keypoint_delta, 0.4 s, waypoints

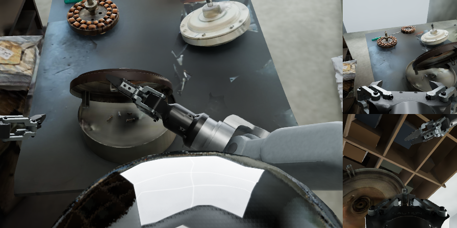R -138 619 624, -84 -27 47, 0 -86 -51, 12. L -302 639 573, 25 56 79, 95 1 -31, 101. Camera 866, -3 76 65, 100 5 0

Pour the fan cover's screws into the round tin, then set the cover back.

R508527485495472475496497483
